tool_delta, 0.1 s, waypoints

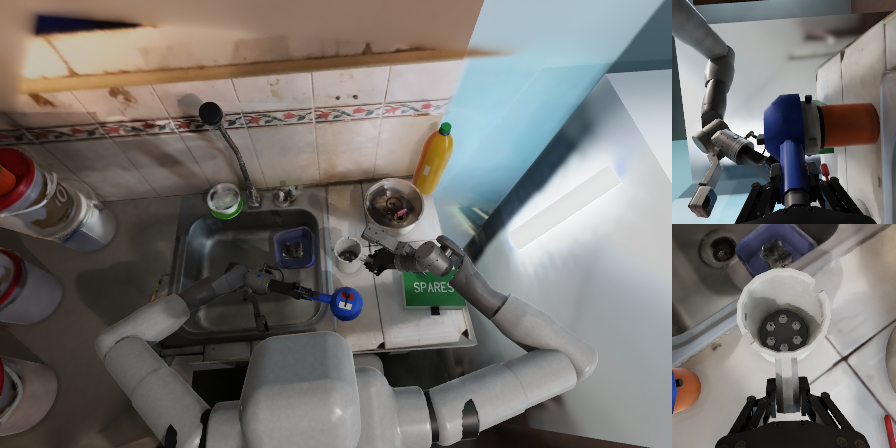R 82 983 366, -55 79 29, 47 1 88, 20. L -73 973 256, 97 1 -24, 0 100 0, 24. Camera 1238, -2 89 45, 100 2 0

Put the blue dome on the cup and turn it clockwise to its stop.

R499501499500500500480 L500480500500499500476
